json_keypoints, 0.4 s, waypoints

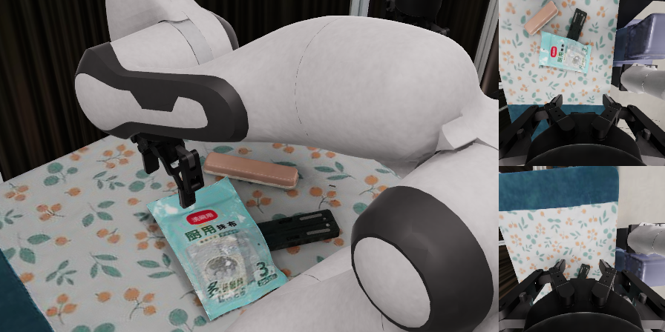R 343 -244 310, 0 0 -100, -100 6 0, 72. L 321 257 314, -3 -2 -100, -100 -3 3, 85. Camera -323 598 1010, 59 -44 -68, -60 -80 0
{"right": {"points": [342.9, -244.1, 430.3, 388.9, -247.3, 310.4, 297.3, -241.6, 310.3]}, "left": {"points": [324.4, 259.0, 433.8, 268.7, 255.1, 315.4, 373.5, 258.2, 312.4]}}

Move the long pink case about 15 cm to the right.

{"right": {"points": [453.8, -134.5, 339.5, 494.7, -153.4, 219.1, 411.1, -115.0, 219.9]}}
